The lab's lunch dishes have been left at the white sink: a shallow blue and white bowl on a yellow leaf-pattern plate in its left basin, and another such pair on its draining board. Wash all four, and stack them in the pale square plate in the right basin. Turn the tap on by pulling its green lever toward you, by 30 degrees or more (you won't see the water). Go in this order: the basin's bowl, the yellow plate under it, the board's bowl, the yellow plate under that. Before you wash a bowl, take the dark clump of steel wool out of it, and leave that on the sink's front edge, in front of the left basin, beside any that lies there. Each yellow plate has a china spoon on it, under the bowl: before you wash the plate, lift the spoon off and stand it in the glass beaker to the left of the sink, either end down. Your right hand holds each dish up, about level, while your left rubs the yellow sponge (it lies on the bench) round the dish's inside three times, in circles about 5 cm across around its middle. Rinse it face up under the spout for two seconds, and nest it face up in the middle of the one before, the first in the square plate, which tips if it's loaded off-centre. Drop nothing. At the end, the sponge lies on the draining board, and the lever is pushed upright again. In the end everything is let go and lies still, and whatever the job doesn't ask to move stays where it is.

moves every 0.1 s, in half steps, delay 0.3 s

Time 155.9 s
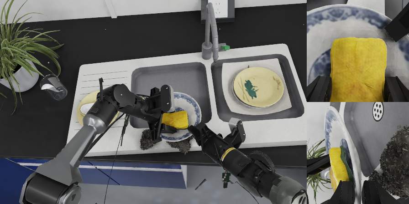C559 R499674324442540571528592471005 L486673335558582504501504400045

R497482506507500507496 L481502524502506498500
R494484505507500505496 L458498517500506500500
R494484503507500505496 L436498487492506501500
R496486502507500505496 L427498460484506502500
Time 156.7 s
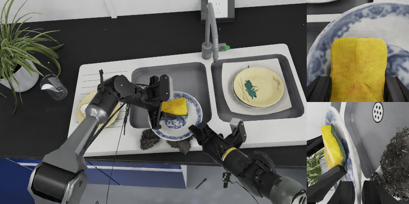C559 R499674324442539571526592471005 L483673346558581512501514401045

R503490508505502508496 L538518403464508500500
R503488508503504508496 L560520423470508499500
R503488508503504508496 L565514455480508498500
R503488508503504508496 L564514479486508498500
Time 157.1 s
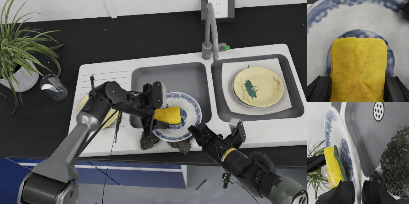C559 R499674324441539571527592472005 L480673338557582507501507400045

R501486510503502508496 L541510506494506497500
R501486508505502508496 L521506524500504496500
R499486506505502508496 L491504527500504498500
R496486504507500505496 L467502526502506500500
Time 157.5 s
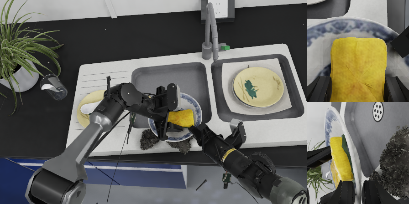C559 R499674324442539571526592471005 L490674337558581505501505400045

R496486504507500505496 L441500498496506500500
R496486504507500505496 L428496472488506501500
R496486504507500505496 L433498437478508502500
R496486504507500505496 L440500412470508501500
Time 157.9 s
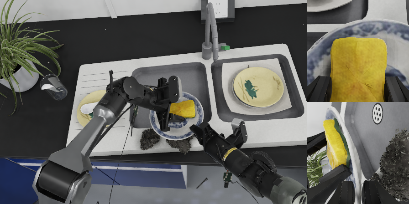C559 R500674325442539572525592470005 L489673345559580510501512401045

R499488506507500505496 L470506395466510500500
R501488508505502506496 L495512384462510500500
R503488508505502508496 L527522394462510500500
R503488510505502508496 L550528408464506500500
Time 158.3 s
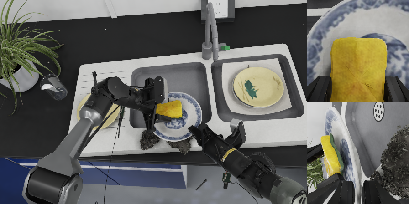C559 R499674324441538571526592471005 L480672343558581510501512401045

R503488510505502508496 L564520439472508499500
R503488510505504508496 L569512466482506498500
R501484512505504509496 L552508498492506497500
R501484510505504509496 L536504518498506496500
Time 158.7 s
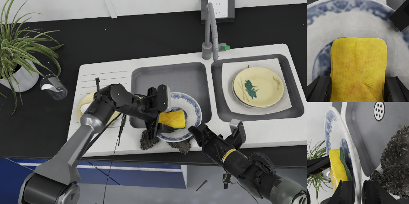C559 R499674324441538571526592472005 L482673336557582505501505400045

R499484510505502508496 L503502526502506498500
R497484506505500508496 L477502529504506498500
R495486507507500507496 L450502506498506500500
R495484507507500505496 L430498484492506501500
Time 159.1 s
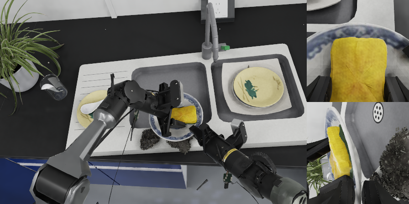C559 R500675324442538572525592471005 L491674340559581507501508400045

R497486506507500505496 L430498451482506502500
R496486504507500505496 L435498423474508501500
R497484506507500505496 L461504400466508502500
R499486506507500505496 L485510385462510500500
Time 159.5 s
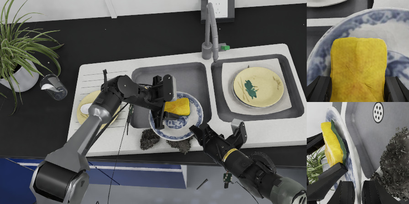C559 R500675324442538572525593471005 L485673346558580512500515401045

R501486508507502507496 L516516392462508500500
R501486510505502508496 L537520401464508500500
R501486510505502508496 L535482436472498499500
R501486510505502508496 L521442470480488498500
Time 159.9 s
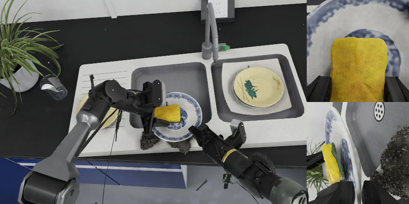C559 R499674324441538571525593472005 L479672341558581509501510401045

R501488510505502508496 L508420503487478495500
R503492508503502506496 L506414521491474495500
R505496508 L504446504489484495500
R505500508 L502478482486494498500
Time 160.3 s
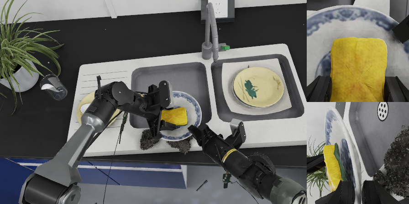C559 R499673324440535572524594474005 L484669337557582508508504400045

R505500506 L500504466482502500500
R505500506 L500508464482506502500
R505500506 L500506464484506502500
R505500506 L500506464484508502500
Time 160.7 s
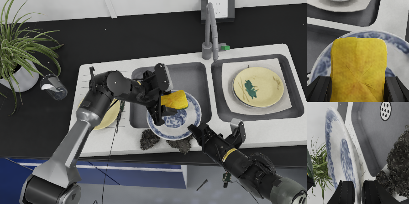C559 R499672324440534572523594475005 L484659343558580517520507402045

R505500506 L502504464486508500500
R505500506 L502504464486508500500
R505500506 L502504466486508500500
R502502504 L502504464486508500500
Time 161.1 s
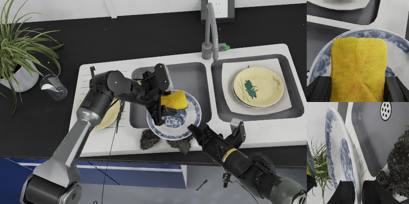C559 R499672324440534572523594475005 L484659343557580516520506402045

R502504502 L502504464486508500500
R500506500 L502504466486508500500
R500506500 L502504464486508500500
R500506500 L502504464486508500500
